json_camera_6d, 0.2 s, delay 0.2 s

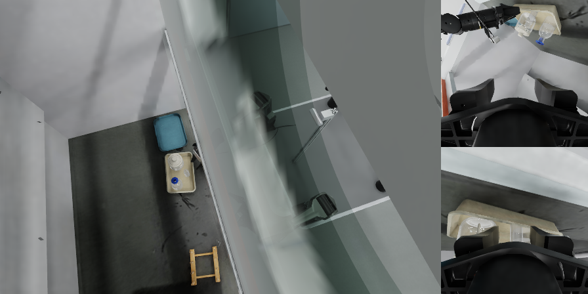R -133 92 1336, -58 67 45, 61 73 -31, 47. L 29 237 1069, -74 -52 43, -51 85 15, 66. Camera 1325, 0 -39 -92
{"right": {"position": [-0.133, 0.092, 1.336], "rotation": [0.541, -0.092, 0.836, 0.605, 0.733, -0.311], "gripper": 0.047}, "left": {"position": [0.029, 0.237, 1.069], "rotation": [0.448, 0.108, 0.888, -0.507, 0.848, 0.152], "gripper": 0.066}}

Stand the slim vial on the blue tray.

{"right": {"position": [-0.142, 0.092, 1.308], "rotation": [0.481, -0.030, 0.876, 0.608, 0.731, -0.309], "gripper": 0.048}, "left": {"position": [0.029, 0.237, 1.069], "rotation": [0.448, 0.107, 0.888, -0.507, 0.848, 0.153], "gripper": 0.066}}
